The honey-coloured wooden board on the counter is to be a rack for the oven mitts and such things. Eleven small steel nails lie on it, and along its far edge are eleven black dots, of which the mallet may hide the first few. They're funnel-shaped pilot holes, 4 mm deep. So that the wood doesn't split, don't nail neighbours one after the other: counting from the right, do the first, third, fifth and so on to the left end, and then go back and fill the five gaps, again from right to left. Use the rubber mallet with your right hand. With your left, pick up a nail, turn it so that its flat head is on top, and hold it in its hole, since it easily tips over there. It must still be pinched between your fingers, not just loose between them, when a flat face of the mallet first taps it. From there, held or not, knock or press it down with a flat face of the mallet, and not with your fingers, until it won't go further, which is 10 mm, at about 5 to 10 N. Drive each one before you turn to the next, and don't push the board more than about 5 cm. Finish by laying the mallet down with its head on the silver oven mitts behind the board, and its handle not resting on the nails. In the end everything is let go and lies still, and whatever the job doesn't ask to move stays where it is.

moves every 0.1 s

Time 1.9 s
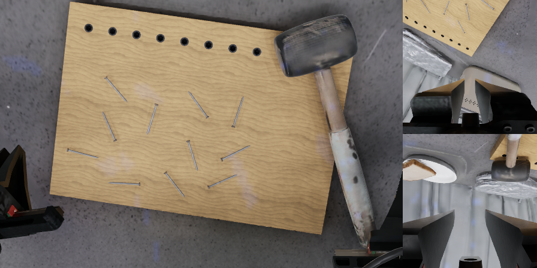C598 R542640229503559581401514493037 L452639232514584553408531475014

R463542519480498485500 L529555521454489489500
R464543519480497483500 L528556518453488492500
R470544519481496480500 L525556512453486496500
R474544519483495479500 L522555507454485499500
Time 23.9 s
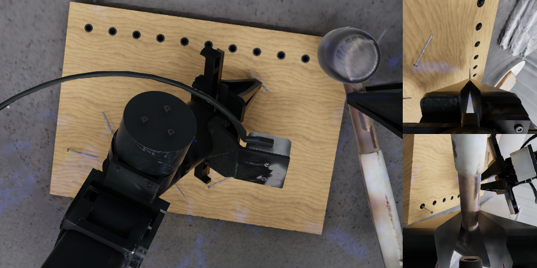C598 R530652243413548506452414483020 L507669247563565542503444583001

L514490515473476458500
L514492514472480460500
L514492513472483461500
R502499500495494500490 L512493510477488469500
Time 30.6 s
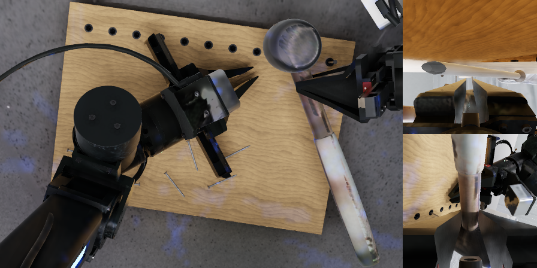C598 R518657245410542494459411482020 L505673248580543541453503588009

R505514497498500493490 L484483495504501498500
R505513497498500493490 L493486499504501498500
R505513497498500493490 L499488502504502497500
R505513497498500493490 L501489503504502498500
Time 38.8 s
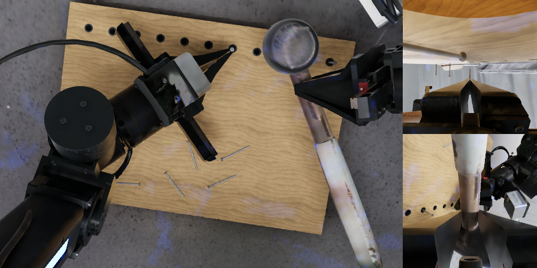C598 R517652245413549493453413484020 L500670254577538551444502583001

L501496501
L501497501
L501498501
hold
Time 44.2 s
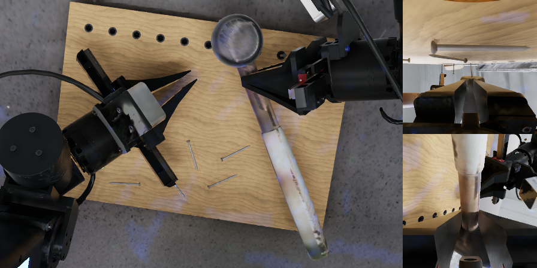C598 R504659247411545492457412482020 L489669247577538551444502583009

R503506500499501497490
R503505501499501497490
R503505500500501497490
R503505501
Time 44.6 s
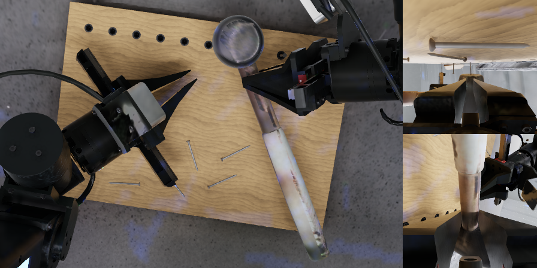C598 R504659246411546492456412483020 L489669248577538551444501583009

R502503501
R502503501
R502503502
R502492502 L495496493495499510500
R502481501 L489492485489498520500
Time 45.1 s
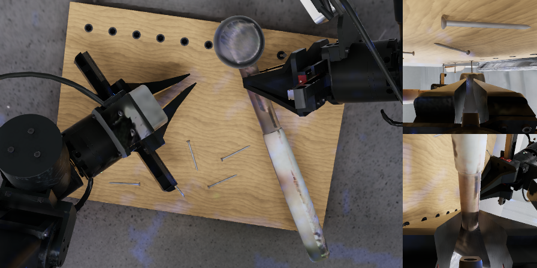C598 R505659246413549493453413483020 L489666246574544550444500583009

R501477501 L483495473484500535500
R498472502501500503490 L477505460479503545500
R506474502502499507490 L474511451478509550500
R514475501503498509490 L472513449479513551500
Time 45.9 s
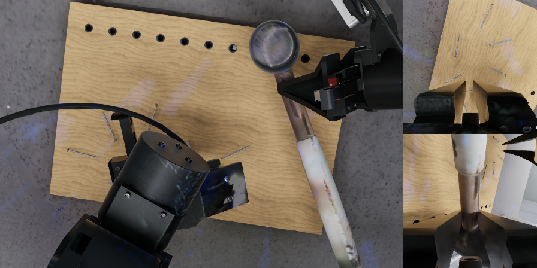C598 R514659245419557492444418489020 L477666220493599509487490599009

R489474506506498513490 L481511477488520533500
R488474506506498513490 L486511485491515525500
R488475504504498513490 L490506493495508514500
R490478503503498512490 L493502496497504506500
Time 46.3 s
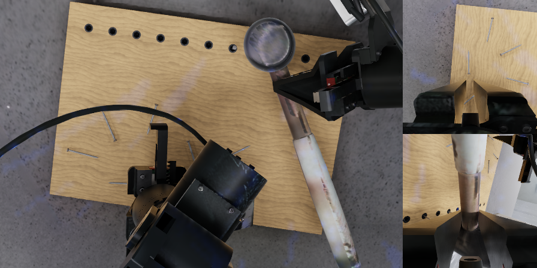C598 R512656245416554492447416485020 L474669216469595503505498600009

R492484501501499509490 L494499498498501503500
R495489500500500506490 L495500498
R496493500500500505490 L495500498
R498496499500500503490 L495500498
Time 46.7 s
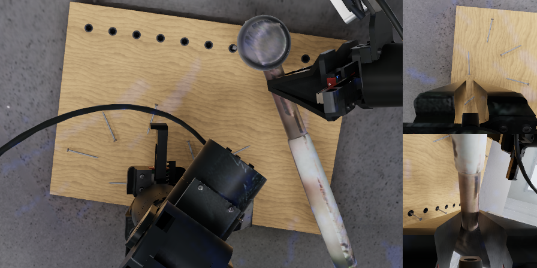C598 R511653246413549492452414484020 L474669215469595502506499600009

R499498499 L497500498
L498500499
hold
hold
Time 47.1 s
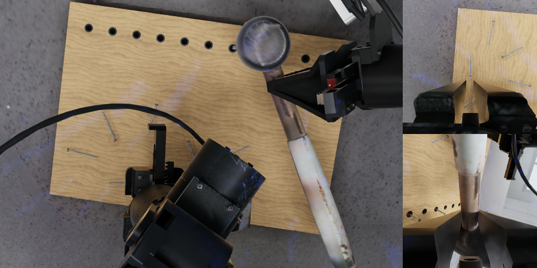C598 R510652246413549492453413484020 L473669215468595501506500600009

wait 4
L495502500
L489504500
L488505502
L491504503
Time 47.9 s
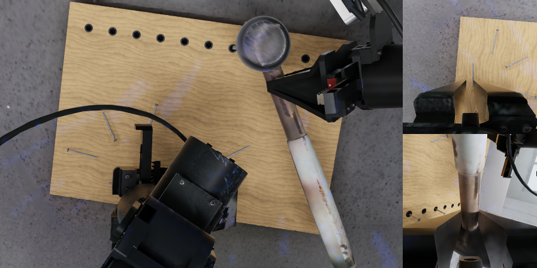C598 R510652246413549492453413484020 L469671214467594500505502600009

L494504503
L497502503
L499502503
L500504502
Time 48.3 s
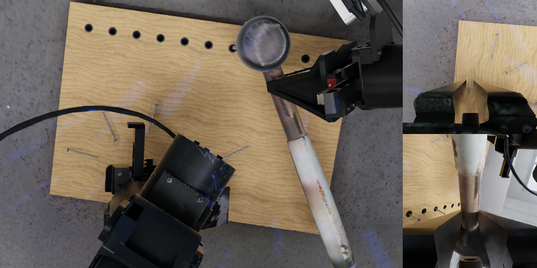C598 R510652246413549492453413484020 L467672215467594501506501600009

L499506502
L500507501
L500507501
L501504501501500499491
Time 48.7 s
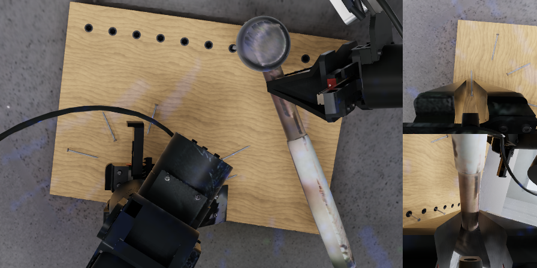C598 R510652246413549492453413484020 L467674215467594500506502600005

L501503501501500499491
L502503504
L502503504
L502503504
L502503504
L503503504
L503503504
L502503504
L502503504
L503503504
L503503504
L502503504
L502498504
L502494504
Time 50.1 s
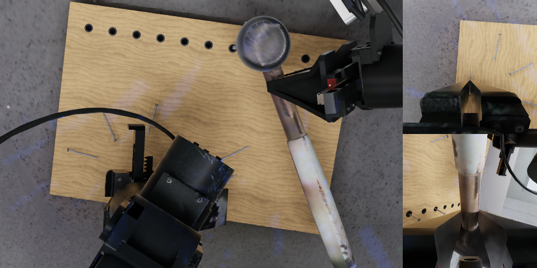C598 R510652246413549492453413484020 L467674214467594500506502600001

L504491507506492490500
L506488510509486482500
L514489521513478470500
L519489532516473462500
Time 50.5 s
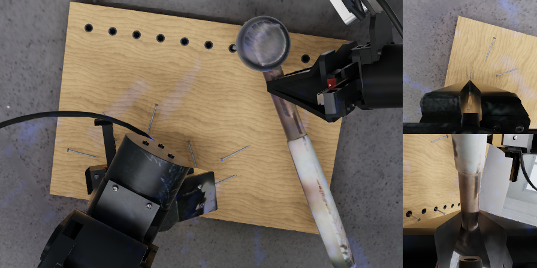C598 R510652246413549492453413484020 L467671219489599508485491598001

L525489543518473456500
L528489549519475454500
L531488554520479451500
L532486558521483450500
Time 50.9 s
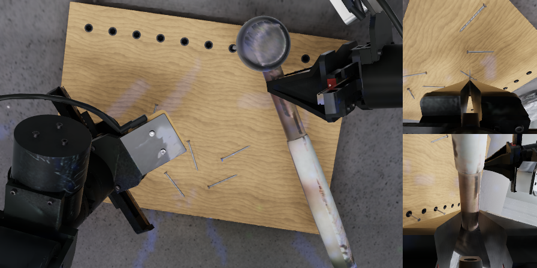C598 R510652246413549492453413484020 L475670235537587534448489585001

R491499502 L532487559522489451500
R483497503 L532487558523494452500
R480499504 L526488545520498462500
R481502505500499499490 L520488532517501472500
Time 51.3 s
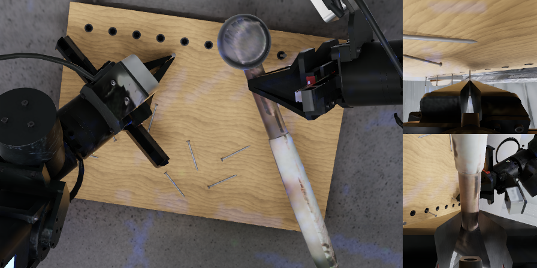C598 R505651246413548492454413484020 L484672254568548555437500578001

R490503504 L512488517511502484500
R498505503 L506490506505502492500
R502507501 L503491502503501497500
R502506501 L502495500
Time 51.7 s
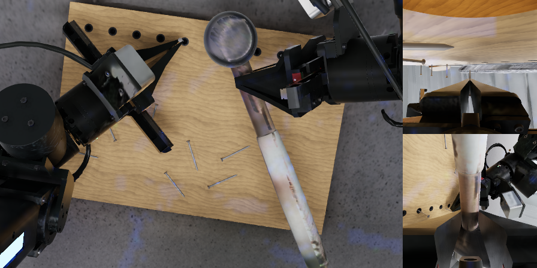C598 R503651247412548491454413483020 L486670257573539557438501578001

R502506502 L502496499
R501506501 L502496500
R501505501 L502497500
R501503501 L501498500
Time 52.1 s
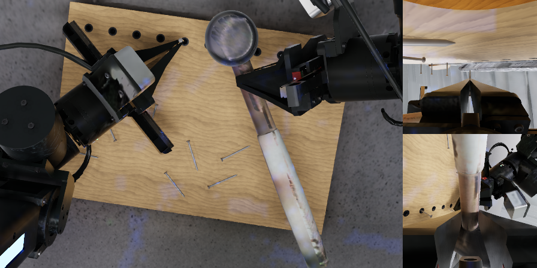C598 R503652247413548491453413484020 L486669257573537557438501578001

hold
hold
hold
hold
R495500501 L500502500
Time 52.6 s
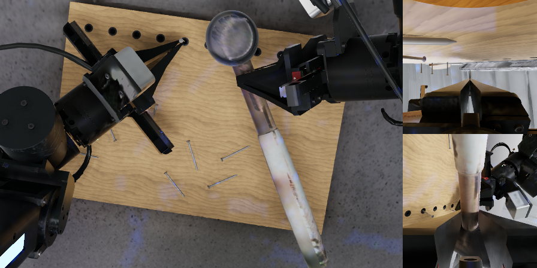C598 R503652247413549492453413484020 L486669257573537557438501579001

R490500502 L500505500
R483500504 L500508500
R479500503 L499509500
R485499502 L499505500
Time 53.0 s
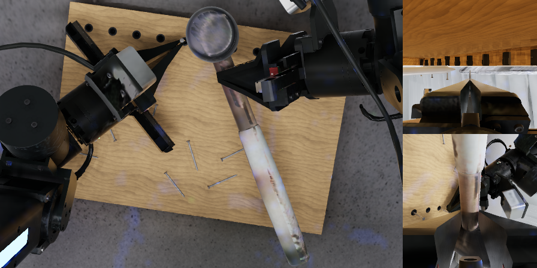C598 R497653248413549491453413484020 L486671257573537557438501579001

R488501503 L500504500
R489502504 L499504500
R488503504 L499505500
R491501503 L499504500
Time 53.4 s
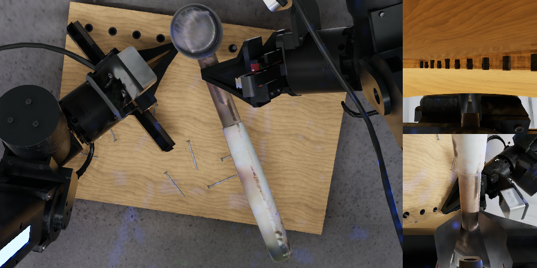C598 R494654248413549492452413484020 L486672257573537557438501579001

R492502502 L499503500
R493503502 L499503500
R494505503 L499504500
R496503503 L499503500
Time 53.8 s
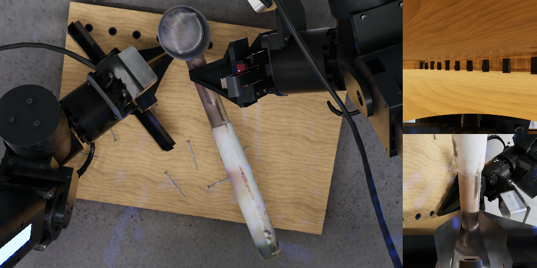C598 R491655248413549491452413485020 L486673257573537557438501579001

R498503502 L499502500
R499503502
R499503502
R499501501
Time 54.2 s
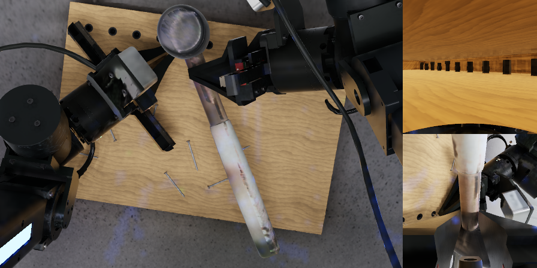C598 R491656249413549491452413484020 L486673257573537557438501579001

hold
hold
R500504500
R500507499
R501508499
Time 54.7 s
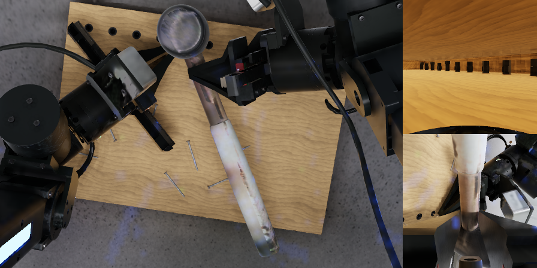C598 R491657249413548492454413484020 L486673257574537557439501579001

R502509499
R503509499
R503509499
R503510499
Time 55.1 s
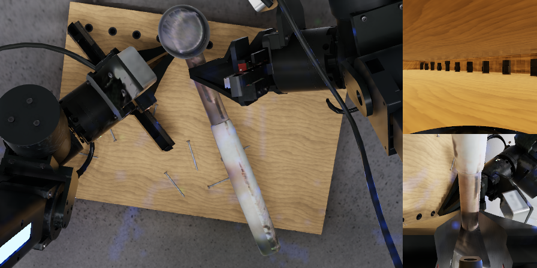C598 R491657249412547491455412483020 L486673257574537557439501579001

R502510499
R502511499 L499501500499500500514
R502512500499501497490 L499500499499500500509
R503513500499501497490 L498500498500500500505
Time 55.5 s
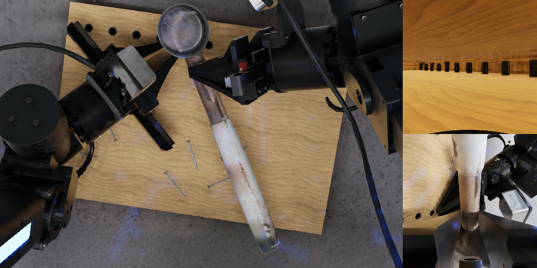C598 R491657249411545491457412482020 L486674257573538557438501579010

R503513499498501496490 L497499496
R503514499498501495490 L492496494
R504515498498502495490 L488493491
R504515498498502495490 L485488489
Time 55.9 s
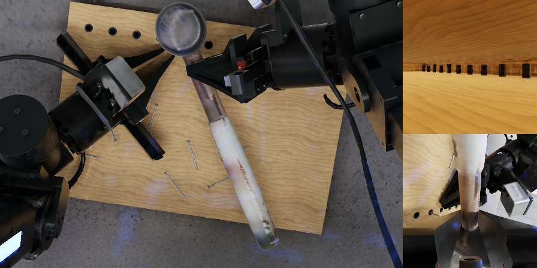C598 R490657249411544491458411481020 L482674254572539558437502578009

R504515498497502494490 L483485487
R504514498497502494490 L485487487
R505515498497502494490 L488489488
R505515498498502494490 L494492493
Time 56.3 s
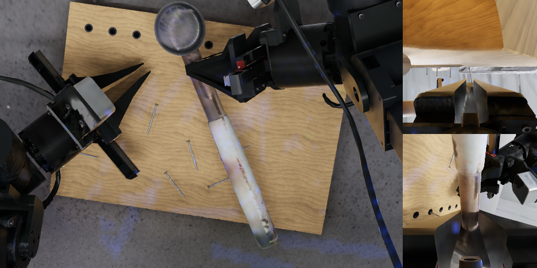C598 R490657250411544491458411480020 L476671249572538558437501578009

R504514497497502494490 L499494497
R504513498497502494490 L502496499
R504511498498502495490 L502496499
R504511498498502496490 L502496499
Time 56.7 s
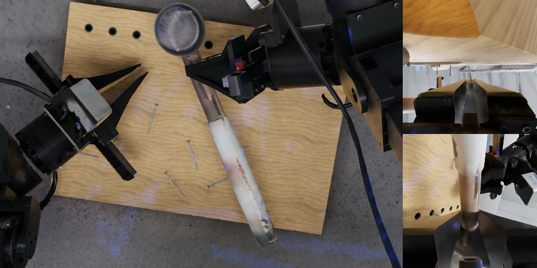C598 R490658249411545491457412480020 L475670249572538558437501578009

R504510499498502496490 L502497498
R503507500498501497490 L501497499
R503507500498501497490 L501498499
R503506500499501497490
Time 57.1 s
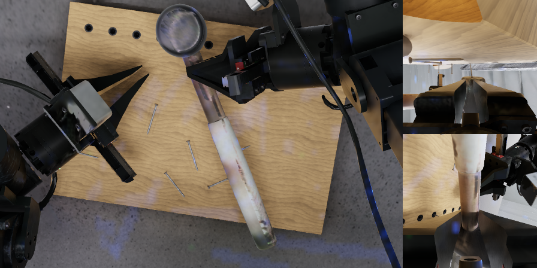C598 R490659249411546491457412481020 L476669249573537557438501579009

R503506500500501497490
R503507500500501497490
R503507500499501497490
R504507500499501497490
R506507500500501497490
R505507499500502497490
